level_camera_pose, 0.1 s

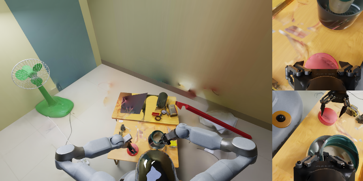R 161 1188 532, -46 88 9, -35 -28 89, 10. L -56 1285 539, 39 90 22, 48 0 -88, 102. Camera 1321, -2 72 70, 100 3 0
R540797383454588509465472589010 L486821385539590522548500412102

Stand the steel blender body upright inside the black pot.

R541805382454588508465474590000 L488826385539590521548500412102
